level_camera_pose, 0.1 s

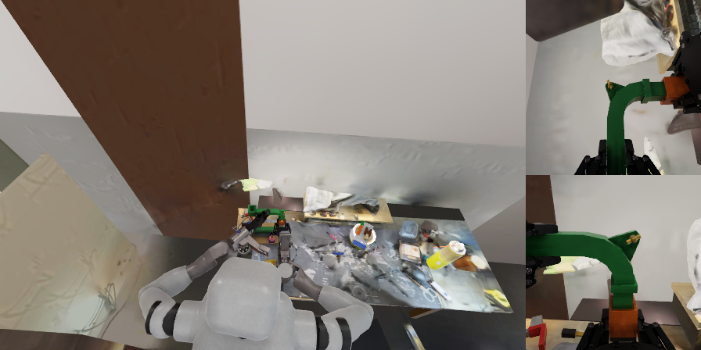R 118 1053 597, -2 -1 100, 100 0 2, 29. L 44 964 591, 70 0 71, 0 100 0, 20. Camera 1193, 2 76 65, 100 -2 0
R529763399498499600600500502029 L511741398570500571500600500020

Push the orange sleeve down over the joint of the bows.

R530765399498500600600500502026 L511741398570500571500600500007
